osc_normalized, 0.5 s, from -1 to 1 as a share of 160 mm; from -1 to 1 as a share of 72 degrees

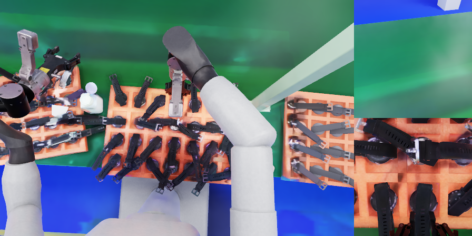R 456 -61 55, -27 0 -96, 3 100 -1, 21. L 566 314 148, 77 -24 -59, -28 -96 3, 71. Camera 244 -70 1010, 13 1 -99, 3 -100 0

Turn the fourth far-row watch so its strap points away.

[-0.001, 0.003, -0.033, 0.000, 0.000, 0.000, 1.00, 0.000, 0.000, 0.000, 0.000, 0.000, 0.000, -1.00]
